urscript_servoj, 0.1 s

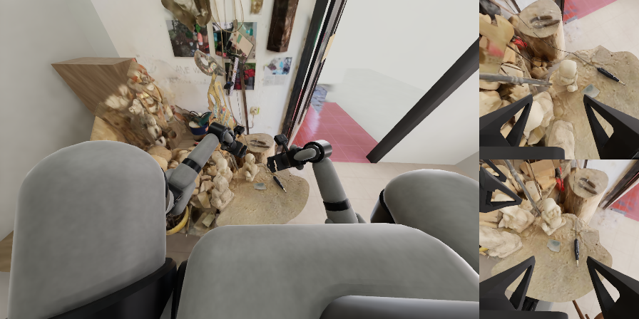R joints 5 19 -7 -140 38 90 19, 486 -120 248, 55 20 -81, 34 -94 0, 89. L joints -23 18 -24 -99 21 69 -13, 607 64 214, 44 -34 -83, -57 -82 4, 87. Torso joints 630. Base. Camera 63 60 709, 70 -1 -72, -1 -100 0
servoj([0.0959, 0.3318, -0.1247, -2.4510, 0.6620, 1.5634, 0.3369]) # right
rq_move(2) # right
servoj([-0.4062, 0.3070, -0.4205, -1.7203, 0.3620, 1.2108, -0.2186]) # left
rq_move(8) # left
set_torso([0.630])
set_base([0.000, 0.000, 0.0000])

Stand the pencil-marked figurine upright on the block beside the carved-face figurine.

servoj([-0.3824, 0.4028, -0.3923, -1.8118, 0.3941, 1.2263, -0.2372]) # left
rq_move(6) # left
set_base([0.000, 0.000, 0.0005])
